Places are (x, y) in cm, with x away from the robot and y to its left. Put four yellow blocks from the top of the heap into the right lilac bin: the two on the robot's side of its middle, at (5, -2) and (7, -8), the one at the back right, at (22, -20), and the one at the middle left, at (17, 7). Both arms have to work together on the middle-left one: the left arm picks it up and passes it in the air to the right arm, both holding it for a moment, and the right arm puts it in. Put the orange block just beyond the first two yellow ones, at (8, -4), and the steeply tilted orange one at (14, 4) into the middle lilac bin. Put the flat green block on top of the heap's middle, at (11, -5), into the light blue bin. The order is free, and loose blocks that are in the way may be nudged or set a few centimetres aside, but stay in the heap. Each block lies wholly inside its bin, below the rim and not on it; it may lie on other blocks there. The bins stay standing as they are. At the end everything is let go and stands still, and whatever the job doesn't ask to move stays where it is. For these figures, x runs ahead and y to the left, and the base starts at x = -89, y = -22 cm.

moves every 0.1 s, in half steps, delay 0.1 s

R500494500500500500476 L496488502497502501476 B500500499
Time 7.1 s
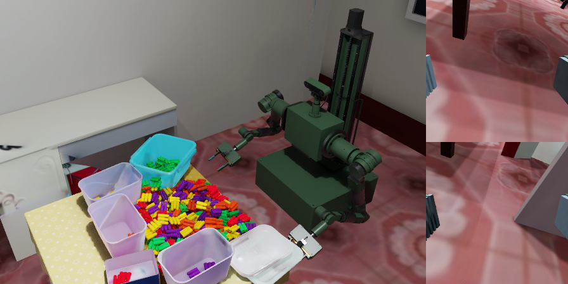C535 R502909777422538451439467572086e611904875 L589910595422539450439473575086e706919676 E500515

R498488499500500500476 L491480506497504501476
R498486499500500500491 L491476506497506501491
R497486498 L491474506496506500500
R497486498 L491476506496506500500
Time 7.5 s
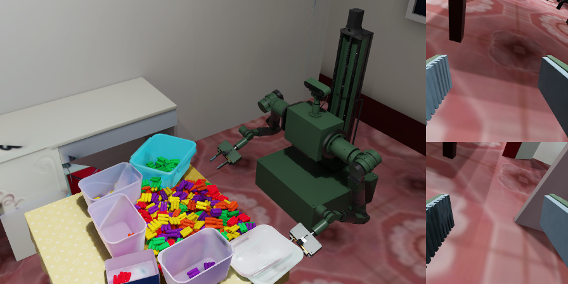C535 R503907777422538450438467572064e610904876 L588906596421538452441474577063e706919674 E500515

R498486499 L490478508494506501500
R497488501 L494484506
R496490500 L494484506497504501500
R497488498 L491478506496504500500
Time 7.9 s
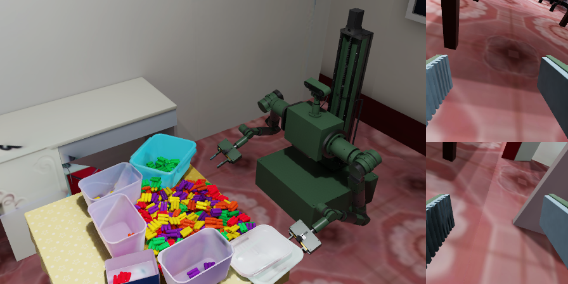C535 R503904777422538450438467572064e609904875 L587901598419535454444475579062e705919671 E500515

R498486499 L491476506496504500500
R498486499 L490474508496506500500e500500469
R497488498 L492474509496506500500e502500466
R497488498 L493476507494506501500
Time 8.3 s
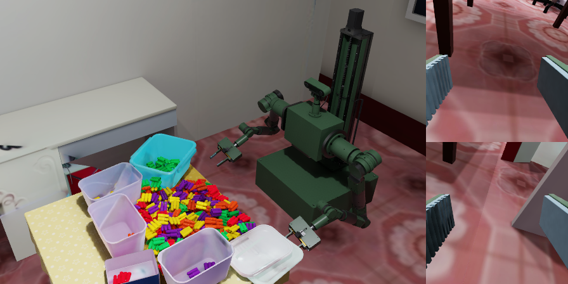C535 R503902777422538450438467572064e607905875 L585895599417534456447478582062e704920666 E500515

R496486500 L491478506494506501500
R496486500e499508486 L491478506496504500500
R498486499e502508485 L492476509496504500500
R498486499 L492474509496506500500
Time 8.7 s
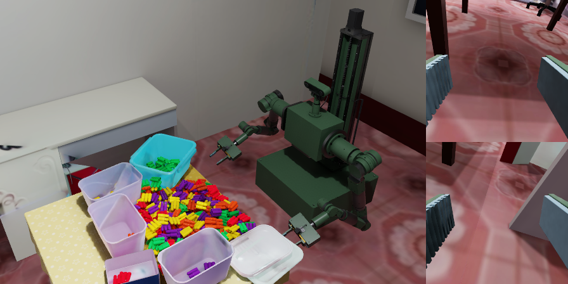C535 R503899777422538450438467571064e606906874 L584890601415531458450479584062e703920662 E500515

R497488498 L493476507496506500500
R497488498 L493476507494506501500
R498486499 L492476509494506501500
R498486499 L490476508
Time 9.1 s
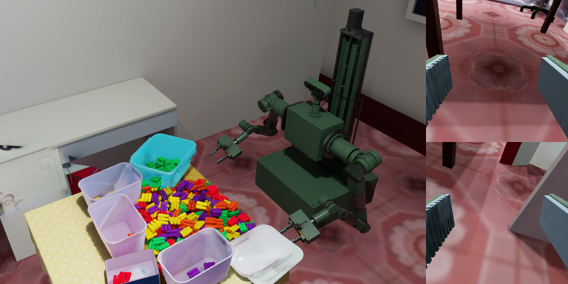C535 R503896777422538450438467572064e604907873 L583884602413529460454482587062e701920657 E500515

R497486498 L493476507497504501500
R496486500 L493476507494506501500e500496465
R497486501 L492476509494506501500e500494462
R498486499 L492476509496506500500
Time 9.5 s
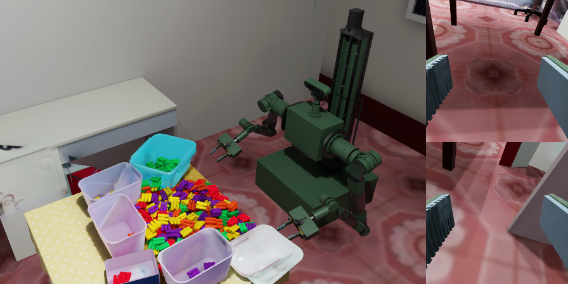C535 R503893777422538450438467572064e602908871 L581878604411527463457483589062e700919650 E500515

R497486498e497510482 L493476507496504500500
R497486498e498510480 L493476507494504501500
R498488499 L495478509493506500500
R497488498 L495476509492506498500e556408314
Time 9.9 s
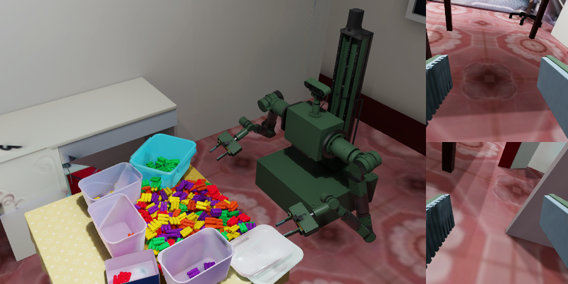C535 R503890777422538450438467571064e600909870 L580873606410525465460484590062e704911631 E500515

R497486498 L495476509492506498500
R498484499 L494474506491506499500
R497486501 L494476506491506499500
R496486500 L495474509493506500500e497392387
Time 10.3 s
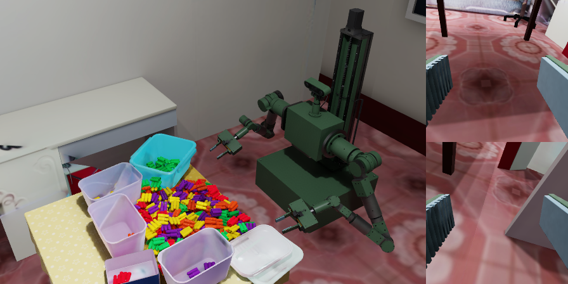C535 R503887777422538450438467572064e598910868 L579868608408524468464487592062e710891600 E500515

R497486498e487514480 L496474507493504500500e491392400
R497484498e488514478 L495474504491504499500
R497484498 L494474506493504500500
R497486498 L496474507494504501500
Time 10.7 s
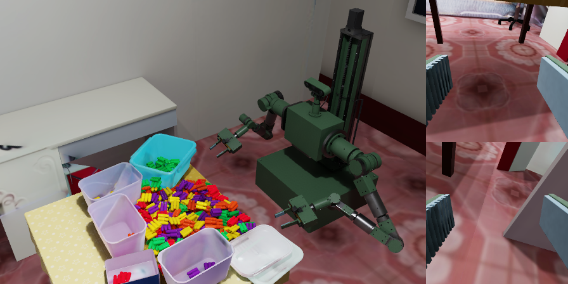C535 R502884777422538451438467571064e595911866 L578862610407522471468489594062e708873584 E500515

R498486499 L496472507492506502500
R498484499 L496472507492506502500
R497484498 L495474509494504501500e480436467
R496486500 L493472507494504501500e480440471
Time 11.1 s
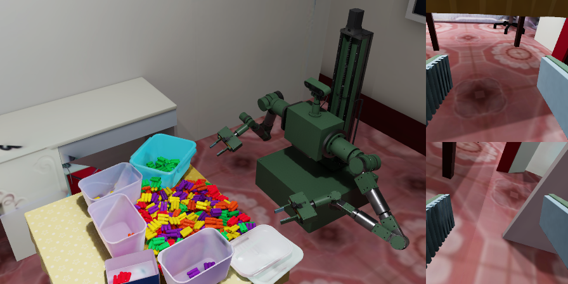C535 R503882777422538450438467571064e591912864 L577857613406520474472492596062e705859576 E500515

R496486500 L494472506494504501500
R498484499e481512477 L496474507494504501500
R498484499e482512475 L498474508494504501500
R497486498 L496472507493504500500
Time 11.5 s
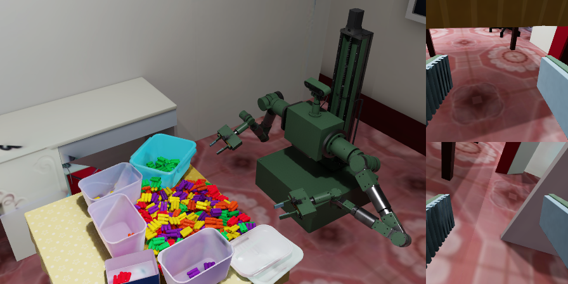C535 R502879777422538451439467571064e589912862 L576851614404518476475494597062e703850572 E500515

R497484498 L495472509493504500500
R498484499 L496474510494506501500
R498486499 L496474510494506501500
R497486498e515482495 L498476508494504501500
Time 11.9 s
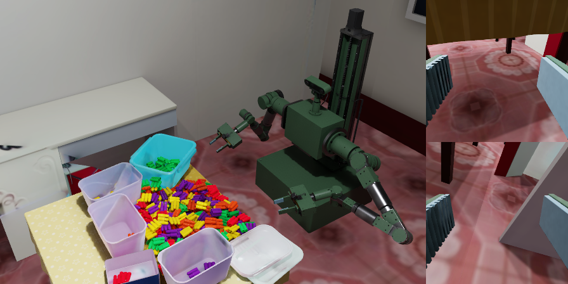C535 R502875777421537450439467572064e589909862 L575845616403516479479498598062e702844571 E500515

R498484499 L496474510494504501500
R498484499 L496474510494504501500
R498484499 L496474510496504502500
R498486499 L496476510494504501500
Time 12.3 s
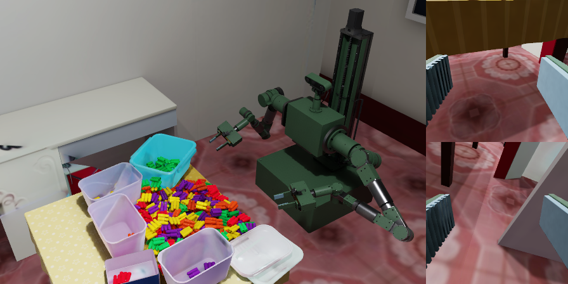C535 R502872777422538451439467572064e591905862 L574840619402514483483500598062e702840571 E500515

R497488498e518476497 L496476510496504500500
R498484499 L496474510496506500500
R498486499 L498474508494504501500
R497486498e517476499 L499476509494504501500
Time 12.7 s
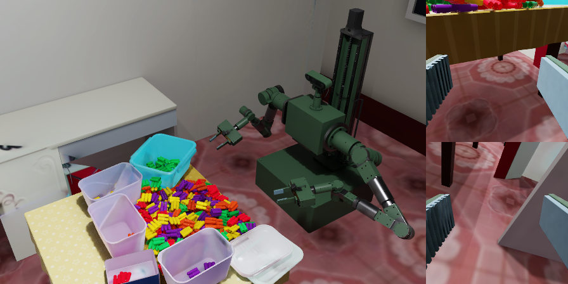C535 R502869777421537450439467572064e593902862 L574834621402512486486503599062e702836571 E500515

R498484499e512478496 L498474511494504501500
R498484499 L496474510494504501500
R498484499 L498474511494506501500
R497486498e515476498 L498476511494504501500
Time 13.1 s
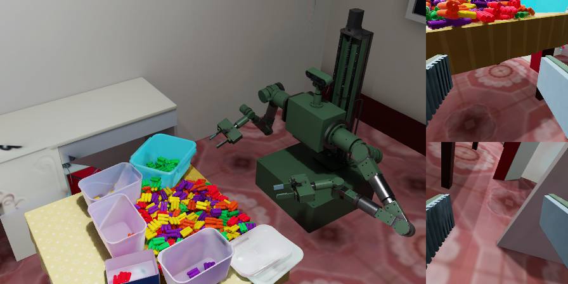C535 R502866777422537450439467572064e595897862 L573829624401511490490506599062e702832571 E500515

R498486499 L496476510494504501500
R498486499 L498474511494504501500
R498486499 L498476511494504501500
R498484499 L498474511494506501500
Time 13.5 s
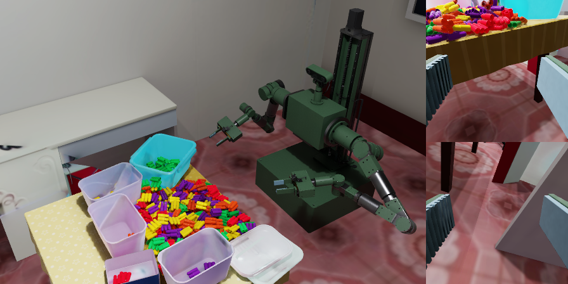C535 R502863777422537450439467572064e596893862 L573823627401509493494509599062e702828571 E500515

R497486498 L498476511494504501500
R497484498e518478494 L499476509494504501500
R498484499 L498474511496504500500
R498486499 L498474511494504501500
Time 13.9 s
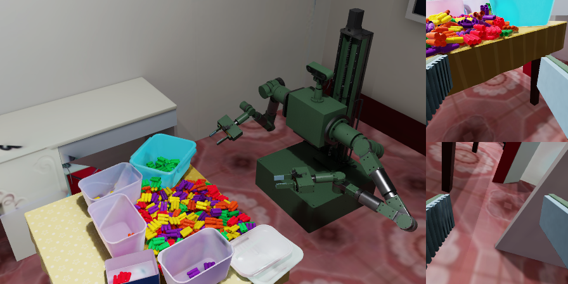C535 R502860777421536450439467572064e598889862 L573818629400508497498512599062e701823571 E500515

R499484502 L498474511494504501500
R498486499 L498476511494504501500
R498484499 L500474512494506501500
R497486498 L500476512494504501500
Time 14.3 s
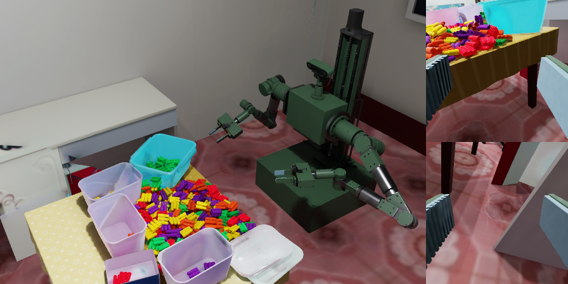C535 R502857777421537450439467572064e600884863 L573813632400507501502514599062e701819571 E500515

R498484499 L498476511494504501500
R498486499e507490488 L500476512494506501500
R496488500e520474494 L500476512494504501500
R498484499 L498476511494504501500
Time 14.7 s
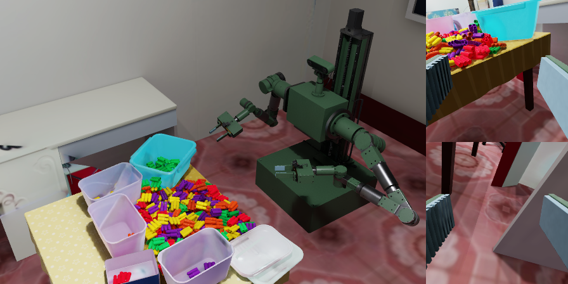C535 R502855777422537450439467572064e601880863 L573807635400505504505518598062e701814571 E500515

R498484499 L500476512494506501500
R498486499 L501476510493504500500
R498484499e525462501 L501476510494504501500
R497484501 L500474512494504501500
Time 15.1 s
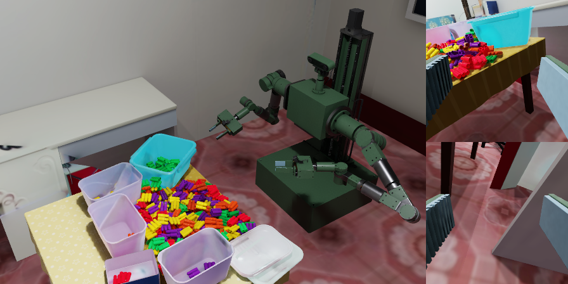C535 R502851777422537450439467572064e603876863 L573801638400504509509522597062e701810570 E500515

R498486499 L500476512496504500500
R498486499 L500476512494504501500
R498486499 L500474512494504501500
R497486498 L495478511494506501500
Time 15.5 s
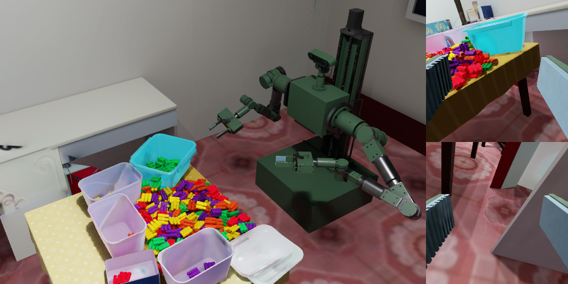C535 R502848777421536450439467572064e605871863 L573796640401504512512525596062e701806570 E500515

R498484499 L489474510492508502500
R498484499 L488476509492508502500e488508500
R498484499 L489476507493506503500e487520502
R497484498 L489480510494506501500
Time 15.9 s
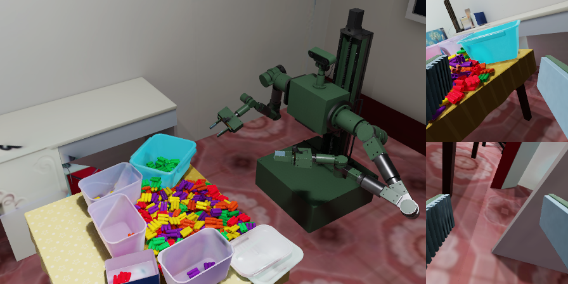C535 R503847777422538450438467571064e605869863 L571791643402503518518529594062e699804570 E500515

R497484498e486514477 L489478510492508502500
R498488499e494512480 L491484506493506503500e489514503
R498488499 L486488503493504503500e485524505
R497484498 L479490504494506501500
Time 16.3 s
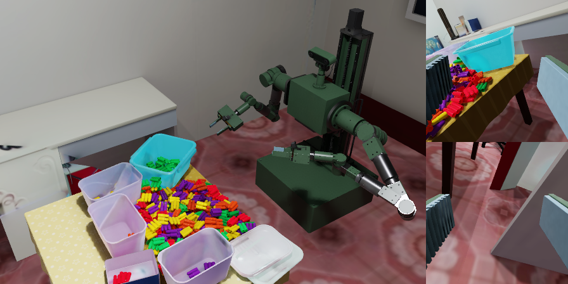C535 R503844777422538450438467571064e602871860 L569787645403502523522533592062e697804570 E500515

R497480498 L476484504493508503500
R497480498 L477482502493510503500
R497482498 L477484502492510502500e482498498
R498486499 L483488501492504502500e483514501
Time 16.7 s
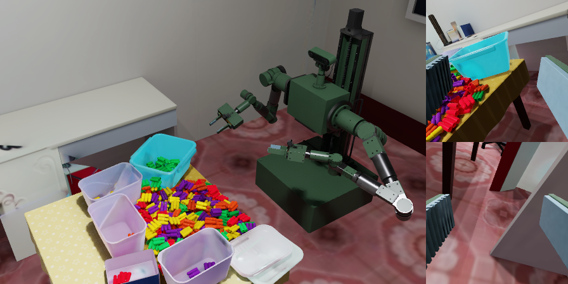C535 R502840777422538450438467571064e598872858 L564783646405502530528539588062e694803570 E500515

R497494501 L493496500
hold
Re498508487
Re498508487
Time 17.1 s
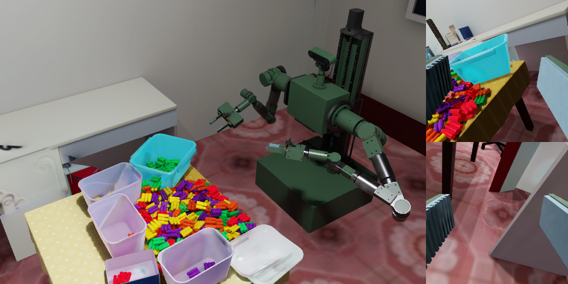C535 R502839777422538451439466571064e597872857 L564782646405501530528540587062e692804570 E500515

hold
hold
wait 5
L500498496e504498500
L499496483492498505500e516492501
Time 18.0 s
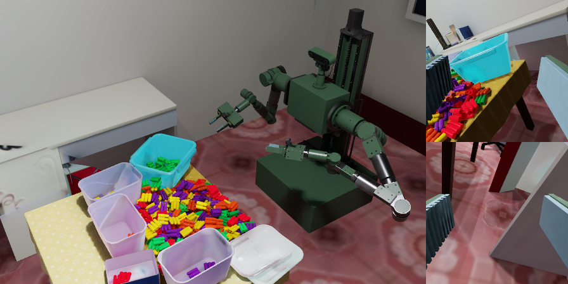C535 R502839777422538450439467572064e597873857 L563783646405502530528540587062e694803570 E500515

L500492465483496508500e529484499
L505488449473496509500e545476500
L508484437465494511500e557466500
L512482427457494513500e564456502
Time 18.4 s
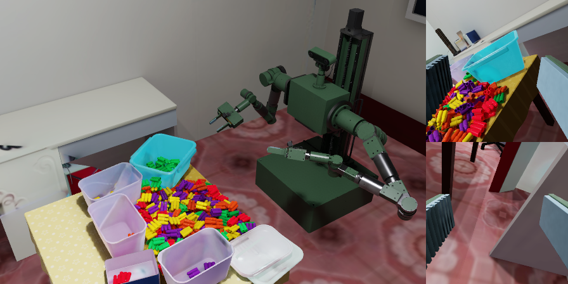C535 R502839777422538450439467572064e597873857 L564780636404499527521558578062e702798570 E500515

L518478422447494514500e571444506
L523478420438494513500e574432510
L528476423428498510500e573420515
L530474432420502507500e568408519
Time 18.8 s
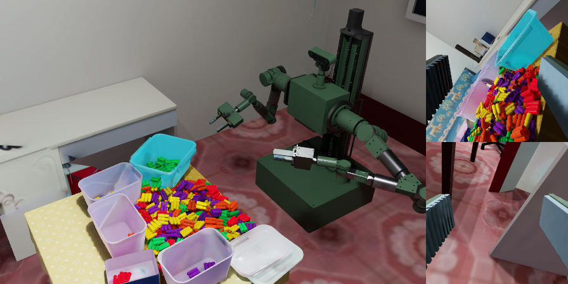C535 R502839777422538451439467572064e597873857 L569774619403501524511591541062e716784572 E500515

L533472443417506505500e560398525
L534472455410510501500e551388531
L534478472404516495500e538376537
L532476487404522492500e523372542
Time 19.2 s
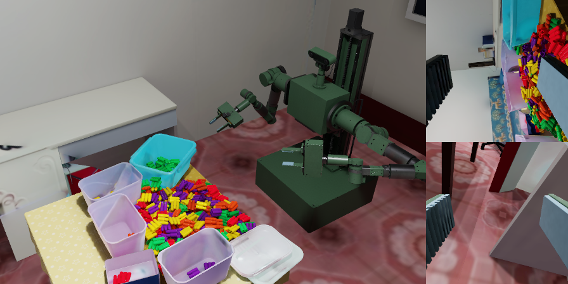C535 R502839777422538450439467572064e597873857 L576767610405516527509596473062e727761578 E500515

L528484501401528489500e507372546
L526488516404534483500e490372548
L523494528405542479500e473376551
L519500538409546477500e458380554
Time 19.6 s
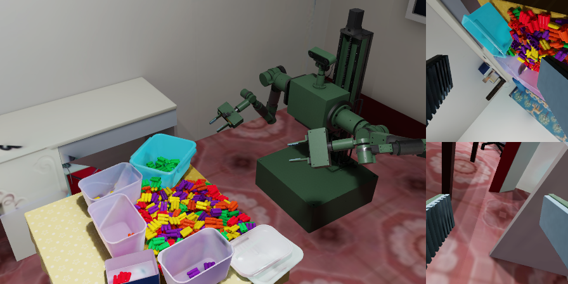C535 R502839777422538450439467572064e597873857 L582764613416547528499550413062e726734588 E500515

L515504544414550473500e446388554
L513506551419552471500e432400552
L513510555426554471500e428412552
L514512558435554469500e422422551
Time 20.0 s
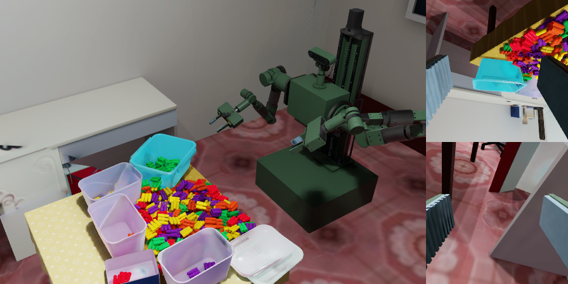C535 R502839777422538450439467572064e597873857 L586765624439577518464493407062e713713600 E500515

L512514557442552469500e420434549
L512514557448552470500e421446545
L512512552456548473500e425458541
L511510547464542475500e433466536
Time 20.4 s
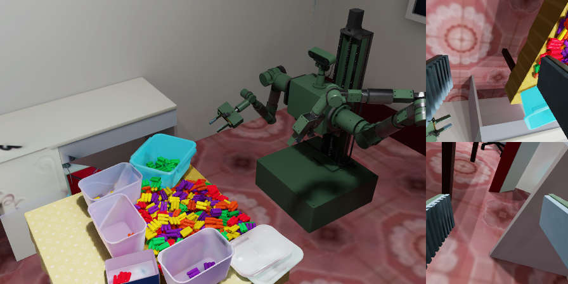C535 R502839777422538450439467572064e597873857 L589768635462592503428472436062e697701609 E500515

L508508540469536478500e441474532
L507508535476528483500e452482524
L506506525484520488500e466488517
L503504514493512493500e482494510
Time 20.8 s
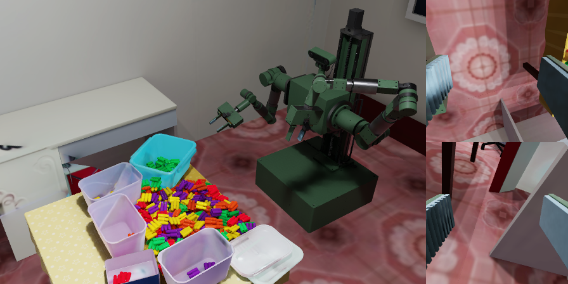C535 R502839777422538450439467572064e597873857 L590769643474596493413473460062e687696615 E500515

L500500504e493498503
hold
hold
hold
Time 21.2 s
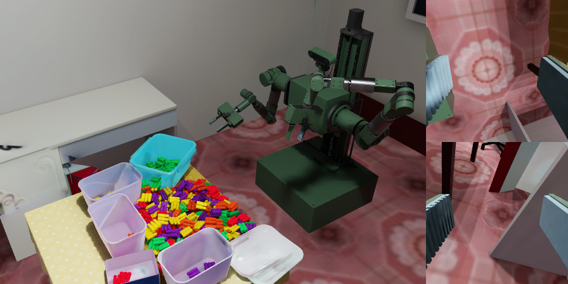C535 R502839777422538450439467572064e597872858 L590770643475596492412474461062e685696616 E500515

hold
R496498502e501498503
R489492510503502507500e496494518
R480484521506502513500e493484542
R471478532509500520500e488474565
R467470538513498525500e485462582
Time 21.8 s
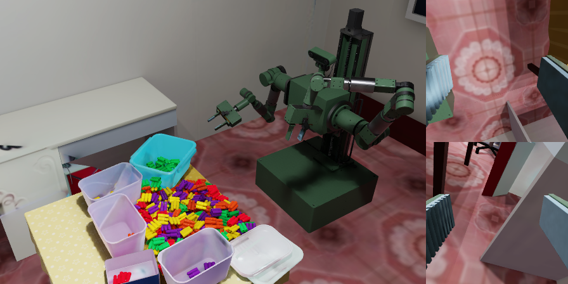C535 R498835780418531452443459571064e594869865 L590770643475596492412474461062e685696616 E500515

R464460539515496528500e474450595
R464450536517492534500e468436605
R469440528519488538500e465422610
R478432517521484539500e456408609
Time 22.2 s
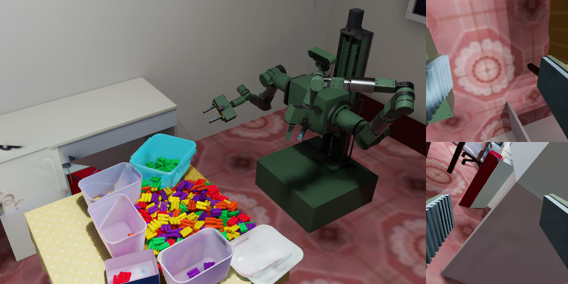C535 R490824788415516450452437562064e588855886 L590770643475596492412474461062e685696616 E500515

R487428502523478540500e448392607
R501428484523472540500e445378600
R515428467523466540500e440366590
R531434453522460537500e435356575
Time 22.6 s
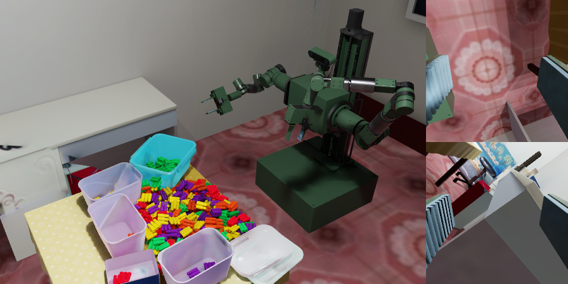C535 R490808785424500434465416541064e576831906 L590770643475596492412474461062e685696616 E500515

R547446442521454534500e431352559
R564458434521450531500e428350540
R578470431521448527500e424354521
R588482434520446524500e424360505
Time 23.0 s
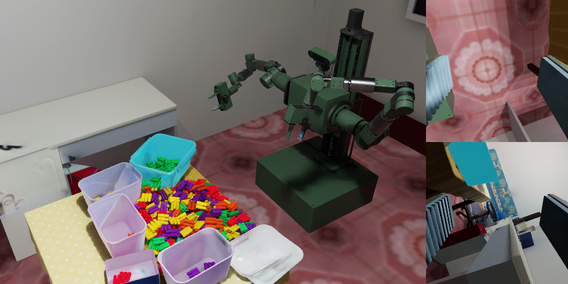C535 R504798771454496411476404517064e561801916 L590770643475596492412474461062e685696616 E500515

R593492440517446518500e426370490
R598504448517448515500e428384476
R596508458516452512500e433396468
R588512467514456504500e439410465
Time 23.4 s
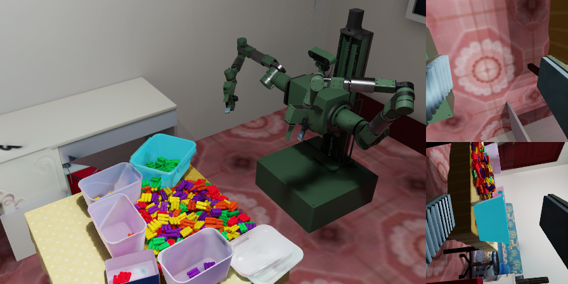C535 R525799760492504400484401497064e547776913 L590770643475596492412474461062e685696616 E500515

R577508477510462506500e449426464
R565512486508470502500e459442468
R546508493507478500500e471460475
R525504497504486500500e483478485
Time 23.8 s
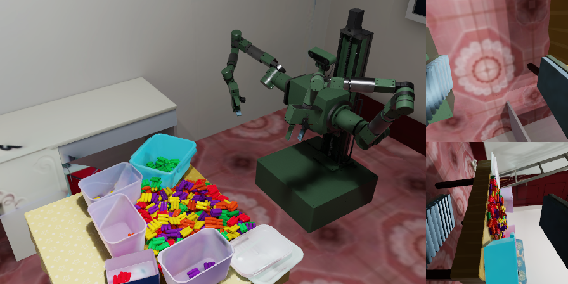C535 R539800757515510402489401488064e538763907 L590770643475596492412474461062e685696616 E500515

R508500498e493492493
hold
hold
hold
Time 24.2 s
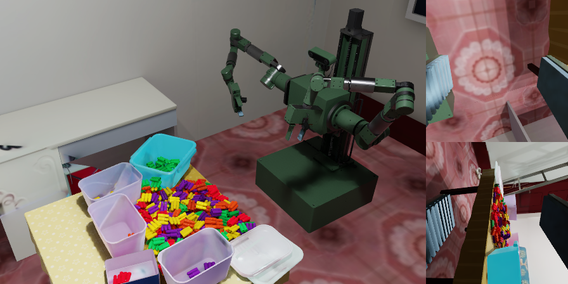C535 R540800757518511402489401487064e536760905 L590770643475596492412474461062e685696616 E500515

hold
R501498498501498503500e497498498
R501490494501490514500e488482488
R502480485501480529500e475462473
R505474477503472542500e465442455
R508472472504462551500e458426439
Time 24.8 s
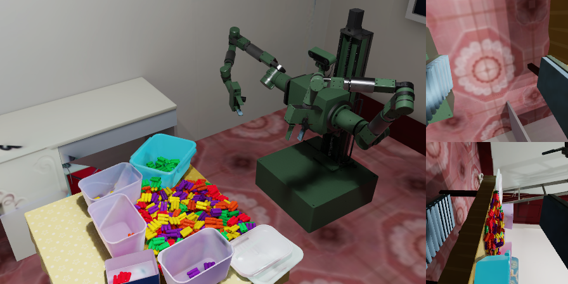C535 R540797754528516405510402486064e532752898 L590770643475596492412474461062e685696616 E500515

R511472467507452561500e456416423
R516476463512446568500e457406406
R517480461514442572500e464398391
R513482456518438574500e473396376
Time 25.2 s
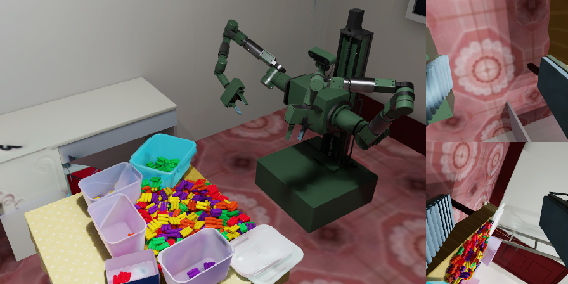C535 R543792747549543424560421494064e524734879 L590770643475596492412474461062e685696615 E500515

R509484451520438578500e483400363
R503482445522440579500e496404354
R499474441526442577500e510412346
R497468432525446574500e524424343
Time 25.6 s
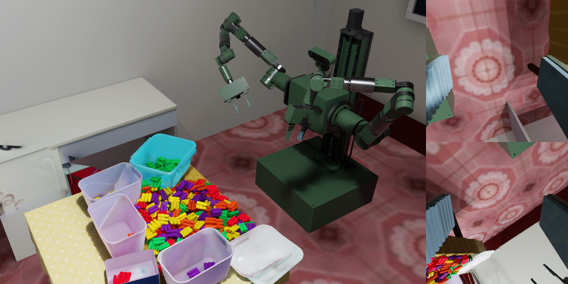C535 R543787736540581457591466522064e523714849 L590770643475596492412474461062e685696615 E500515

R502462424520452571500e535436348
R509456421519460565500e544448356
R514452420517466560500e550460364
R521454424512472552500e553472380
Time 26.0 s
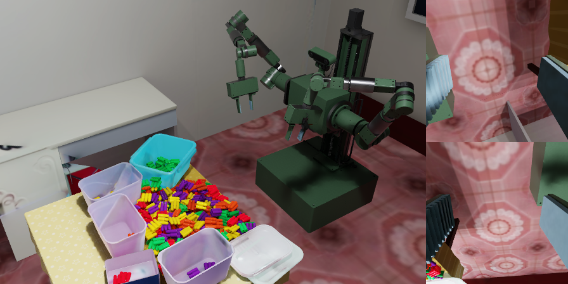C535 R543778719505597478587507550064e530703820 L590770643475596492412474461062e685696615 E500515

R527458432509478543500e549482401
R526466446506484532500e542488420
R522476460504488524500e533494443
R515486476503494514500e519498465
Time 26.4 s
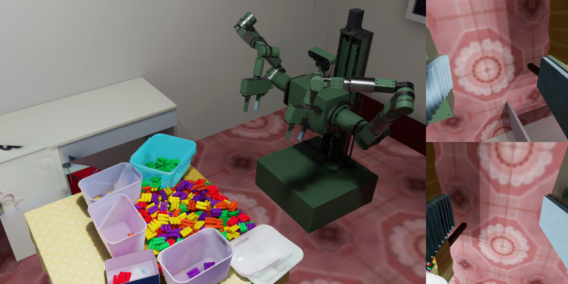C535 R548771708483597482575524561064e538699802 L590770643475596492412474461062e685696615 E500515

R506494490e508498486
R500496496
hold
hold
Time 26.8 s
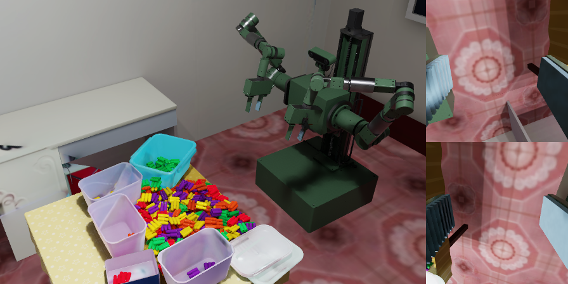C535 R550770706481597483574525562064e540699798 L590770643475596492412474461062e685696615 E500515

hold
B505501500
B510502500
B515502500
B518503501
B519504501
